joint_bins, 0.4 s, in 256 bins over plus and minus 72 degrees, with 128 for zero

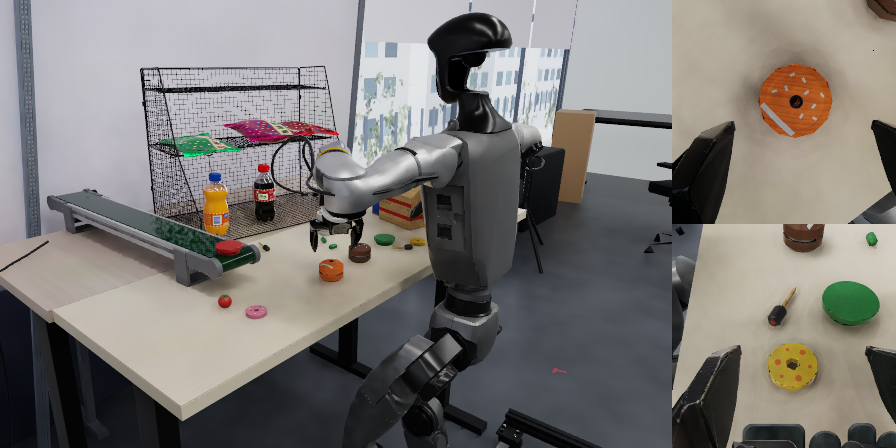R joints 0 -85 42 6 53 -43 59, 171 -175 56, 16 87 -46, 98 -17 1, 67. L joints -17 84 -7 -42 -107 69 21, 195 153 76, 32 -28 -90, -65 -76 0, 70. Camera -401 902 443, 59 -75 -32, -78 -62 1

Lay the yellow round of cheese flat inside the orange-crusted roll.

128 129 128 129 127 128 128 210 128 128 127 128 129 127 127 219
